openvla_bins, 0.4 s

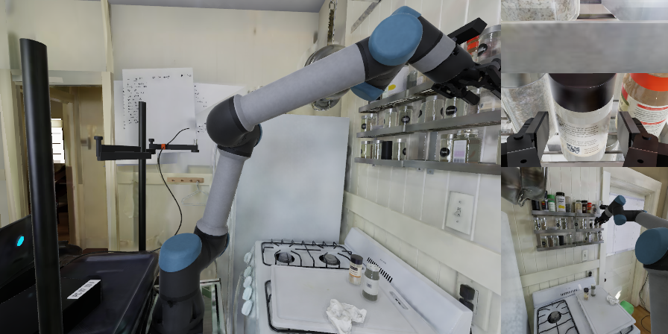R 571 -173 489, 84 54 8, 5 7 -100, 50. Camera 512, 5 -100 -8

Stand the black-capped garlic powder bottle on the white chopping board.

130 128 128 128 128 128 151
